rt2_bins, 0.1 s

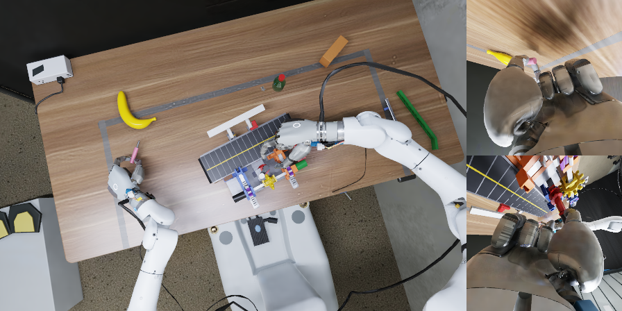R 453 -38 198, -39 53 -75, -82 -57 3, 33, tips -63 -143 230, -61 -185 230, -28 -145 132, -7 -147 129, 13 -153 122. L 602 398 46, 45 -21 -87, 38 93 -3, 8, tips -62 158 214, -64 178 217, -33 152 123, -12 154 120, 8 159 113. Camera 404 98 1133, 10 -3 -99, -28 -96 0

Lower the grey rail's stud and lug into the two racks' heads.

0 128 128 128 128 128 128 159 128 128 128 128 128 128 128 128 128 128 128 128 128 128 128 126 125 130 128 128 126 255 128 128 128 128 128 128 128 128 128 128 128 128 128 128 128
